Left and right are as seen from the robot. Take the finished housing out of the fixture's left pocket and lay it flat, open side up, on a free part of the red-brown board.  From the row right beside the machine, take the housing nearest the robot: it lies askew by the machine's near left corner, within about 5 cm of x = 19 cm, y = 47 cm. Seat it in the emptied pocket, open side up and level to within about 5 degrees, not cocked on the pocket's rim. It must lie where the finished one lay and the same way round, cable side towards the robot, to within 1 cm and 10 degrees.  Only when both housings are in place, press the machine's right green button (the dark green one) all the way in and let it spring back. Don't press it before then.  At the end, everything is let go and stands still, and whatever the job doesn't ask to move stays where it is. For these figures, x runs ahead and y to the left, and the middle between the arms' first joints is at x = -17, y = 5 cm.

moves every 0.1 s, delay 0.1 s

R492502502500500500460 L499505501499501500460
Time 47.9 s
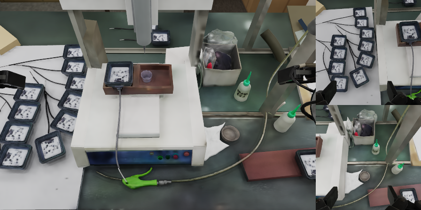C556 R583611346501586551600500499089e570567194 L403614346498588547600504497089e423565196

R485504504499500500460 L498510502499503501460
R463510510498500500460 L494524506497507502460
R447514515497500500460 L491534509496510502460
R436517517497500500468 L490541511495512502469
R438516517497500501477 L490539512495512502479
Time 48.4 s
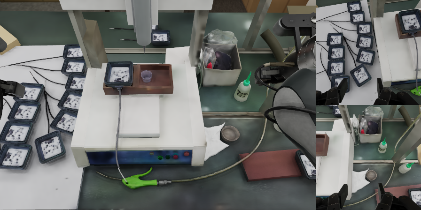C556 R569614349501588548600499500059e571564197 L401623347500590543599506488057e421561200

R440514516497500501486 L491538510495511502489
R439515517497500500500 L490538511496511503500
R438516517497500500500 L490539511496512503500
R438516517497500500500 L491540510495512502500
R439515517497500501500 L490539510495511502500
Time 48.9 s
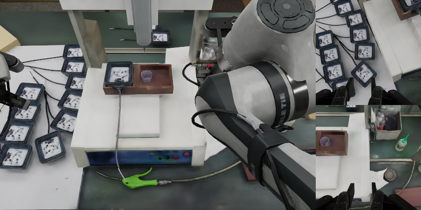C556 R534624357501590543600499500035e568549215 L396646352504594533593508464036e413548219

R438515517497500500500 L490538512495511503500
R439516517497500500500 L490538511495511503500
R440515518497500500500 L490539511495511502500
R440515518497500500500 L489539511496512502500
R439515518497500500500 L490539511496512502500
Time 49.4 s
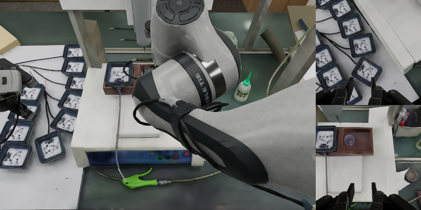C556 R502632364500593538600500501035e560541240 L391667357505597523583508444036e408540245

R439517520497500500500 L490539511495511503500
R441517522496500500500 L490539512495511503500
R445520528496500499500 L490539512495511503500
R447521533497500499500 L490539511496511502500
R453523540497501500500 L490539511495511502500
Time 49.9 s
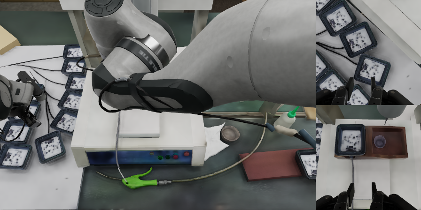C556 R474641373499595532600500502035e555541271 L386685361504599513570507429036e409540272

R456524543497500500500 L489539511495512502500
R464524548497500499500 L490539512495512503500
R467525551497500499500 L490539511496511502500
R477522546497500499500 L491533509496509502500
R482518539 L493528508497507501500
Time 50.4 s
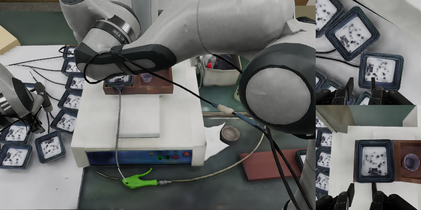C556 R452656397499597526600500502035e546561308 L381707366501600502551502414036e416551301

R490509523499500499500 L496515507498504501500
R494503511 L498508503
R498500503 L499501501
hold
hold
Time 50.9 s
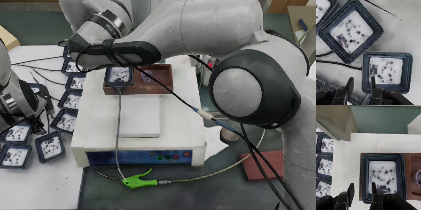C556 R448660406500597524600500502035e540572316 L379713368500600500547500412036e416556308

hold
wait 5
R500511503 L500511500500502500500
R500520505500499500500 L500520499
R499524506500498501500 L499525500
R499517505 L499520501
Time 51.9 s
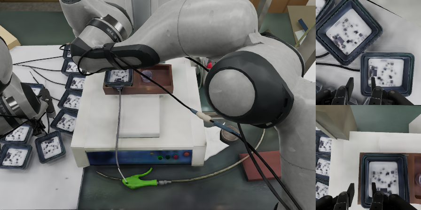C556 R448666407500597524600499503035e539574317 L379718367500600499545500411036e415558311

R500509503 L500511502501501500500
R500508503 L499509500
R499508503 L500509500
R499508503 L501510500
R499506502 L500509501
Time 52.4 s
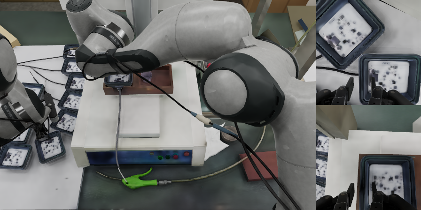C556 R448671409499597524600500504035e539577319 L379724367500600500544500410036e413563315

R499507502 L499508501
R500507503 L499508501
R500505503 L500506501
R499501502 L500504500
R499499500
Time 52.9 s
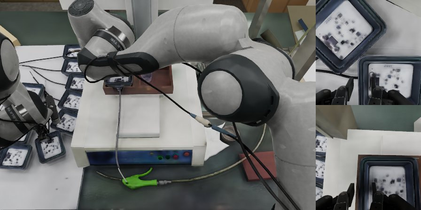C556 R448674410499597524600500504035e538579319 L379728367500600500544500410036e412565317

hold
hold
hold
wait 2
R500500500500500500464 L500500500500500500465
R500500500500500500464 L500500500500500500465
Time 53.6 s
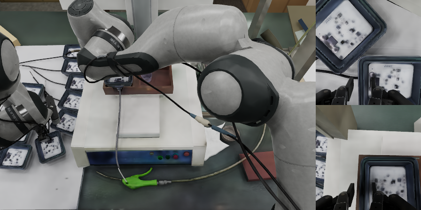C556 R448674410499597524600500504034e538579319 L379728367500600500544500410035e412565318

R500500500500500500466 L500500500500500500467
R500500500500500500476 L500500500500500500477
R500500500500500500485 L500500500500500500487
R500500500500500500488 L500500499499500500489
R500500500500500500488 L500500499499500500489
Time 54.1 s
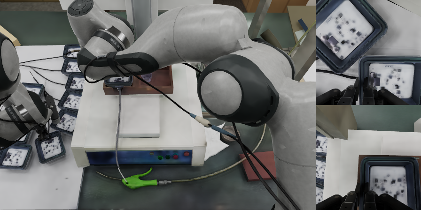C556 R448674410499597524600500504011e538579319 L379728368500600500544501410011e412565318

R500500500500500500488 L500500499499500500489
hold
hold
hold
hold
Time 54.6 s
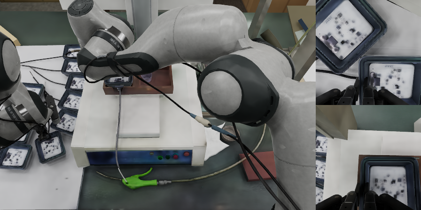C556 R448674410499597524600500504011e538578319 L379728367500600500544500410011e413565317

R500495500 L500495500
R500489500 L500490500
R500473500 L500475501
R501460499 L501463501
R506463480 L500456500501498499490
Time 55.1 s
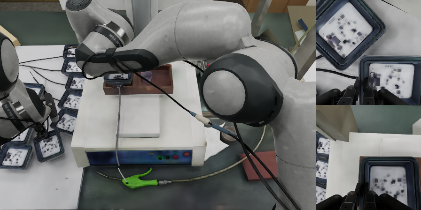C556 R448667410499597525600500504011e539575317 L379722368499600499544500410011e414562314

R510475460 L499457498500496500490
R516492442 L493458497500487500490
R519498439 L491457497500479500490
R532503445500499501490 L490455496500477500490
R541505452 L490455494500477500490
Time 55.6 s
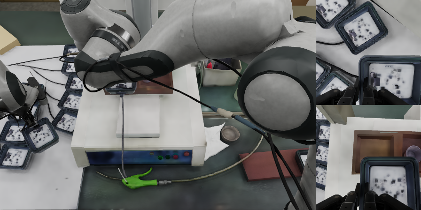C556 R455659387500597524600499505011e547557303 L376700367500600500564500423011e415549297

R554507471 L494456495500476500490
R559510484 L496458496500476500490
R561511496 L502462498500477501490
R561511500 L506465500500477501490
R560510500 L513470502500476500490
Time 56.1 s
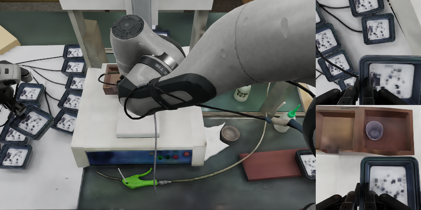C556 R485665376499597524600499505011e557544285 L374679365500600500591500459011e410541278

R560510500 L516474503500476500490
R561511500 L522478506500477500490
R561511501 L526481506500477500490
R560511500500499501490 L530484509501476500490
R560512499 L533485510501476501490
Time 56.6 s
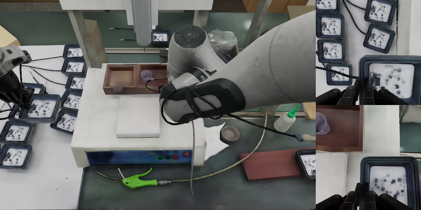C556 R518672376499597524600500505011e561541275 L384668367500600499600500503011e407539268

R559514497 L537486511500477501490
R560516496 L539487512500477500490
R559518495 L540487513501476500490
R558519494 L541488513501476500490
R556523492501499500490 L542488514500477500490
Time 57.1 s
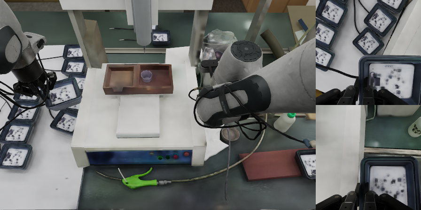C556 R550681373499597523600500506011e565540274 L403663372500600500589501546011e410539267

R556525491 L543489515500476499490
R555527490 L543493516500476500490
R554527489 L544495516501477500490
R553528487 L545497518501477500490
R553529486 L544497519501476500490
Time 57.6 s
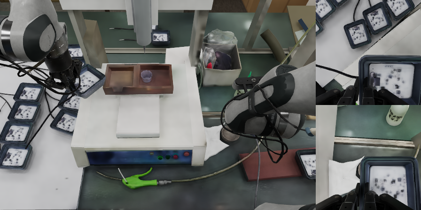C556 R579695366499597523600500507011e574543283 L426659379500600500560501580011e416540273

R550530481501499500490 L544501521500476500490
R548530476 L546502522500476499490
R539529465 L546505523500477499490
R532526458 L544506523500477500490
R518520458 L538506521500480500490
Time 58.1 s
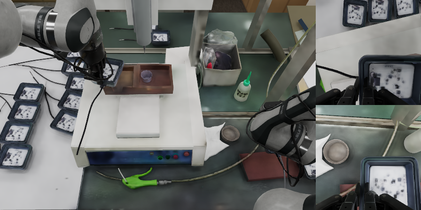C556 R603711351498597523600500507011e594550290 L449662389500600499519501598011e425543283

R513515463 L533505519501484500490
R506508479 L519502512501490499490
R504504491 L510499507501495499490
R502501501 L503498503
R502500501 L501498503
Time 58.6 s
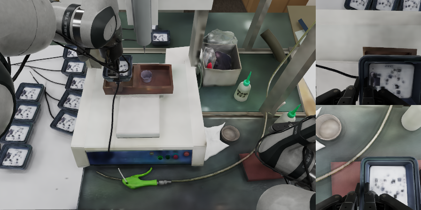C556 R607716338498597524600500507011e604554289 L460664395499600500498500600011e431547291

R502500501e504501498 L502498502
R503500501 L502498502
R503500501 L502498502
R502500502 L502498502
L502498501
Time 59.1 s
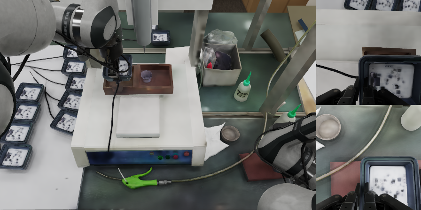C556 R607716338498597524600500508011e604554288 L460664396499600500498500600011e431547291

hold
hold
hold
hold
hold
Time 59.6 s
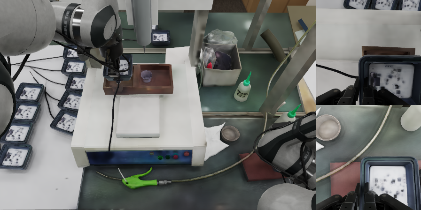C556 R607716338498597524600500507011e604554289 L460664396500600500498500600011e431547291

hold
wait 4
R501508499500499500490 L499509500
R502515499500498500490 L498516501
R502516499 L499517502
R501511501 L500512502
